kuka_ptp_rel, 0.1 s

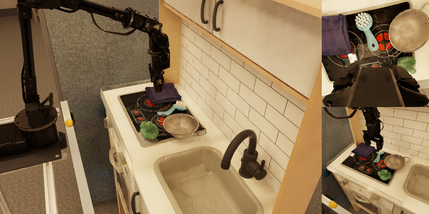R joints 5 9 13 0 65 14, 319 26 189, 1 -1 -100, -17 -99 1, 56. Camera 90 -654 592, 28 78 -56, 94 -34 0

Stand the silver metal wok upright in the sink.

PTP_REL {A1 -1.48, A2 1.32, A3 -0.80, A4 -0.12, A5 -0.08, A6 0.90}
